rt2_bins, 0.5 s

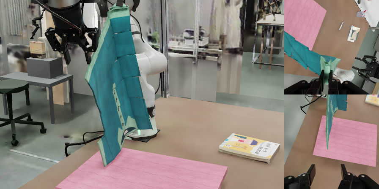R 189 -241 544, -6 37 -93, 96 28 5, 56. L 141 70 667, 19 -63 -76, 41 -65 64, 12. Camera 819 -1105 776, -43 85 -30, 89 45 0

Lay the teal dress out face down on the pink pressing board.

0 122 150 121 119 127 136 94 128 128 128 128 128 128 255
